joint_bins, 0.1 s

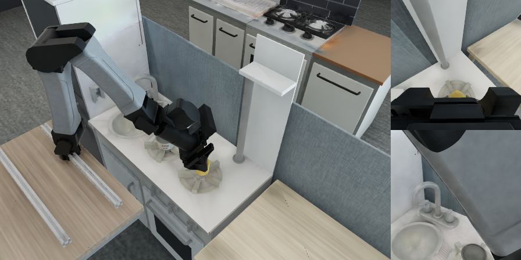R joints -49 97 40 12 -9 -9, 262 -275 63, 58 -44 -69, -60 -80 1, 43. Camera -179 -695 796, 50 51 -70, 71 -70 0

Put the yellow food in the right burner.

128 130 128 129 128 128 97
